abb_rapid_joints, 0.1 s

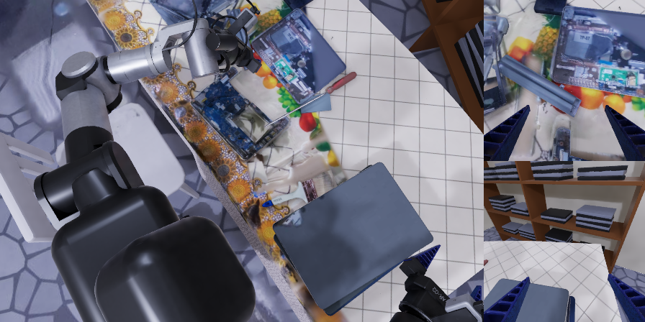R joints -25 -28 -25 -135 -39 81 -86, 498 -289 307, 95 17 -26, 18 -98 -1, 103. L joints -15 65 -1 -108 42 72 52, 468 443 94, 61 19 -77, 25 -97 -3, 103. Camera 170 -7 1012, 11 18 -98, 85 -53 0
T_ROB_R: MoveAbsJ [-24.9,-28.0,-25.2,-135.5,-39.2,81.4,-86.3], vmax, fine, tool0;
T_ROB_R: g_MoveTo 103.4;
T_ROB_L: MoveAbsJ [-14.5,64.5,-1.3,-108.1,41.6,71.8,51.8], vmax, fine, tool0;
T_ROB_L: g_MoveTo 103.4;

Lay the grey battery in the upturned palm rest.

T_ROB_L: MoveAbsJ [-23.7,58.4,-5.9,-97.8,31.5,78.7,39.6], vmax, fine, tool0;
